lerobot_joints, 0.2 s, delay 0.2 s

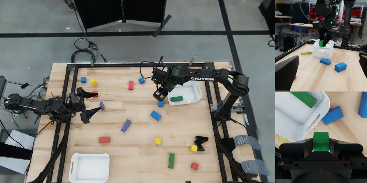R joints -20 99 74 -56 6 24, 131 -139 116, 16 12 -98, -72 69 -3, 30. L joints -12 3 0 5 -28 -3, 33 221 205, 28 -96 1, -96 -28 7, 79. Camera -314 2 1072, 42 1 -91, 0 -100 -2
{"right_j1.pos": -19.7, "right_j2.pos": 99.1, "right_j3.pos": 73.5, "right_j4.pos": -55.5, "right_j5.pos": 6.1, "right_j6.pos": 23.8, "right_grip.pos": 37, "left_j1.pos": -11.9, "left_j2.pos": 3.1, "left_j3.pos": -0.1, "left_j4.pos": 4.5, "left_j5.pos": -27.8, "left_j6.pos": -3.4, "left_grip.pos": 100}

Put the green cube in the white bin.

{"right_j1.pos": -25.0, "right_j2.pos": 92.4, "right_j3.pos": 69.6, "right_j4.pos": -60.7, "right_j5.pos": 6.9, "right_j6.pos": 27.4, "right_grip.pos": 16, "left_j1.pos": -11.9, "left_j2.pos": 3.1, "left_j3.pos": -0.1, "left_j4.pos": 4.5, "left_j5.pos": -27.8, "left_j6.pos": -3.4, "left_grip.pos": 100}
